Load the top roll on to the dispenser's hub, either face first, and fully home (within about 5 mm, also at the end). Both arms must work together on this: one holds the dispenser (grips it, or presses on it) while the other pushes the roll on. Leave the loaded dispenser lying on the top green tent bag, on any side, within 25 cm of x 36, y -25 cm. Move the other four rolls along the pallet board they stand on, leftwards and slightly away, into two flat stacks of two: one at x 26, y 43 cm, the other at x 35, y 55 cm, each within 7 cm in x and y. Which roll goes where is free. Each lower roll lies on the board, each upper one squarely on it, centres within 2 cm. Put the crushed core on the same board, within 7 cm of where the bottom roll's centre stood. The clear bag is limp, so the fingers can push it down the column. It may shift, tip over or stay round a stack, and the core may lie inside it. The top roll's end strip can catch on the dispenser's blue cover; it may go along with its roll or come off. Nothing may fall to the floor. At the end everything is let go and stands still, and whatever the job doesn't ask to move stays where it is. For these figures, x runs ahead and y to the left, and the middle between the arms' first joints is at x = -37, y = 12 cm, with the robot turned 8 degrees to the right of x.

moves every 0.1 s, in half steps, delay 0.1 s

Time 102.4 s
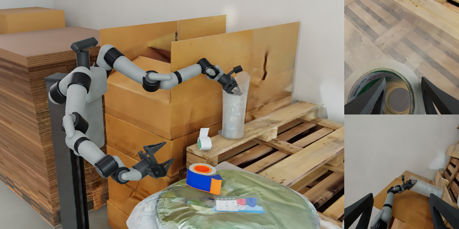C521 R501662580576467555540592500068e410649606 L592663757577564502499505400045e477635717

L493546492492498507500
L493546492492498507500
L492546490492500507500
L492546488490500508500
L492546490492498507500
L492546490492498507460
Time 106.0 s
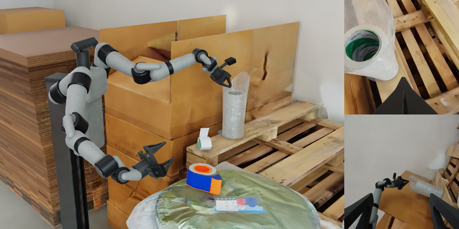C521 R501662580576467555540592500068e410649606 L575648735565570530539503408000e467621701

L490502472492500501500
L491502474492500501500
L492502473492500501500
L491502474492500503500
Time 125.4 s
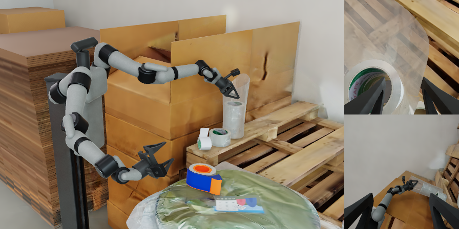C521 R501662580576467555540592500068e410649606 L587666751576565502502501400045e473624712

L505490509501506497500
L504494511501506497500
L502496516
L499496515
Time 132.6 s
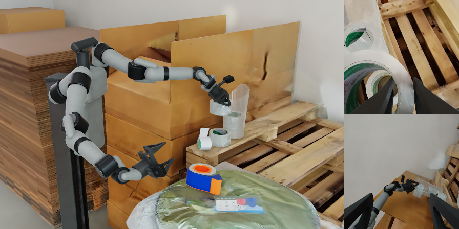C521 R501662580576467555540592500068e410649606 L572669727563572529541501409024e462617700

L508460506506500494490
L511456513509500495490
L506470511507500495490
L500488513
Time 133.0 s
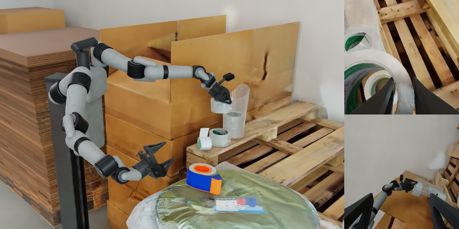C521 R501662580576467555540592500068e410649606 L573665726566570529541500409024e462616700

L498500501
hold
L503494501
hold
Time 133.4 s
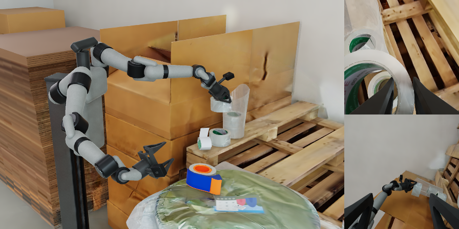C521 R501662580576467555540592500068e410649606 L573664727565569530541501409024e462615700

hold
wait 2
L499530496503504508490
L497560492507506513490
L496566489507506513490
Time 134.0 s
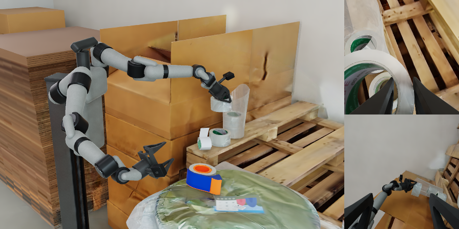C521 R501662580576467555540592500068e410649606 L573665727565569531540503408024e462616700

L496576499504502511490
L500572511503500508490
L500570513
L498572513
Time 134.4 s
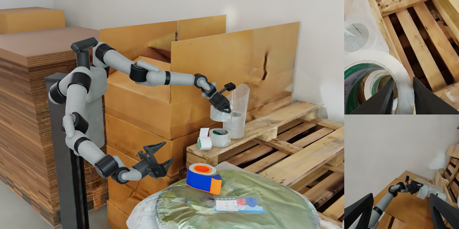C521 R501662580576467555540592500068e410649606 L573680728561573532538509408024e465621702

L501566510
L500560506
L500552506
L500532500e507504514
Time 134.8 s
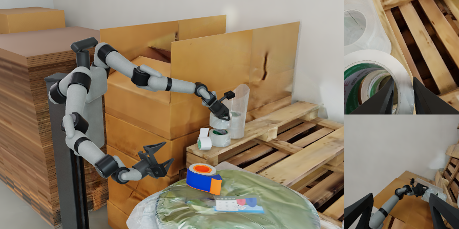C521 R501662580576467555540592500068e410649606 L573689730561572533538510408024e467625703

L501528496e507502514
L501520497
L503514503
L499522504
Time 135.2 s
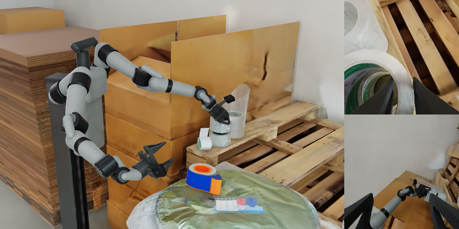C521 R501662580576467555540592500068e410649606 L573694730561573531538508408024e468627705

L498524501
L499520498500498500490
L502518499
L501520497
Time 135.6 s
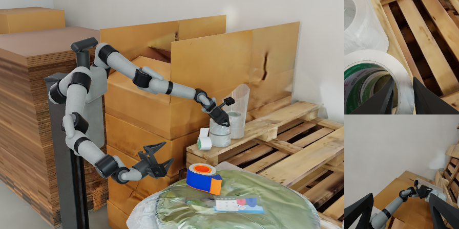C521 R501662580576467555540592500068e410649606 L573697730561572532538509408024e468628705

L499516498
L499510498
L499508496
L499508496
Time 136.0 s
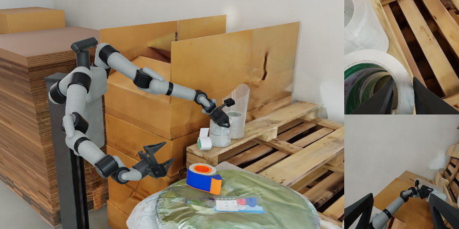C521 R501662580576467555540592500068e410649606 L573698730561572533537510408024e469629706

L499508496
L499508496
L499508496
L499506496
L499504496
L499504496
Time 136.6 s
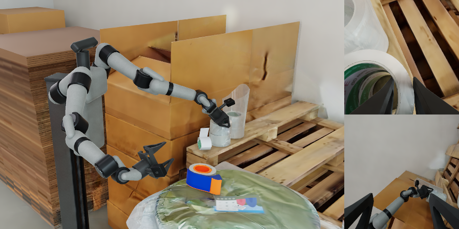C521 R501662580576467555540592500068e410649606 L573698730561572533538509408024e469629706

L499504496
L499504496
L499504498
L499504498
L499504496500500500523
L499502498500500500523
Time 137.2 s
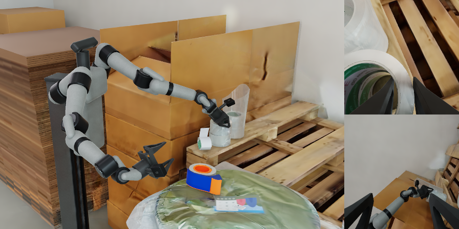C521 R501662580576467555540592500068e410649606 L574698730561572532539509408024e469629706

L497502499500500500521
hold
L501498504
L502496506
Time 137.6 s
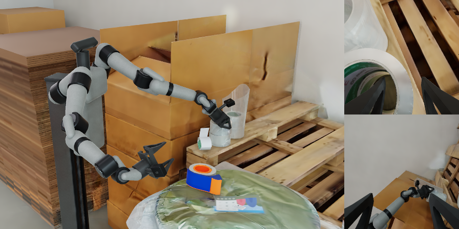C521 R501662580576467555540592500068e410649606 L573699730561572532539509408045e469629706

hold
L500490500
L500484500
L499458503
L499438503
L501422497
L502418499
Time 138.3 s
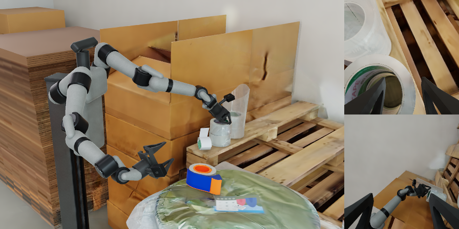C521 R501662580576467555540592500068e410649606 L573691731561572533540507409045e468625705

L499450503
L498482505
L496504506504502505500
L494506506504502505500
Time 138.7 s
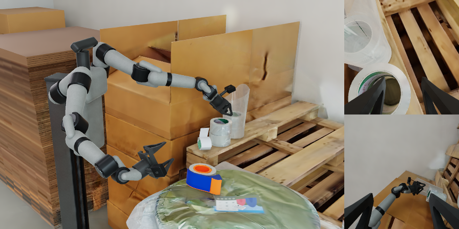C521 R501662580576467555540592500068e410649606 L574681730562572532540506409045e466621704

L496504506506502504500
L497504503505502502500
L498504505
L499502503
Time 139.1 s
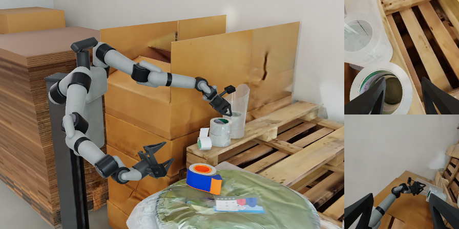C521 R501662580576467555540592500068e410649606 L574682730561572533540508409045e466621704

hold
hold
hold
hold
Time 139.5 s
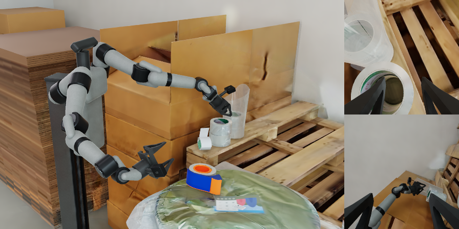C521 R501662580576467555540592500068e410649606 L574682731561572533540508409045e466621704

hold
hold
hold
hold
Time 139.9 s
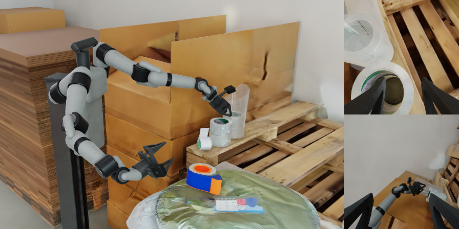C521 R501662580576467555540592500068e410649606 L574682731561572533540509409045e466621704

hold
hold
hold
hold
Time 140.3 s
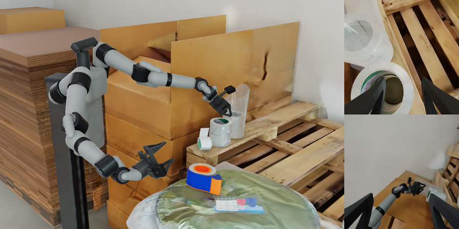C521 R501662580576467555540592500068e410649606 L574682731561572533540509409045e466621704

done
